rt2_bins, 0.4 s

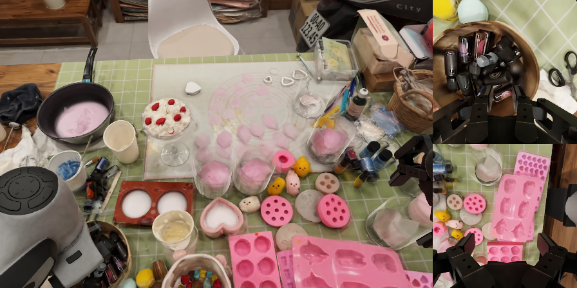R 322 -296 299, -4 -1 -100, -100 -2 4, 85. L 346 279 76, -1 20 -98, -63 76 16, 28. Camera 186 0 721, 54 -4 -84, -7 -100 0

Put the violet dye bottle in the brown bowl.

0 128 128 128 128 128 128 0 159 117 149 143 124 90 170
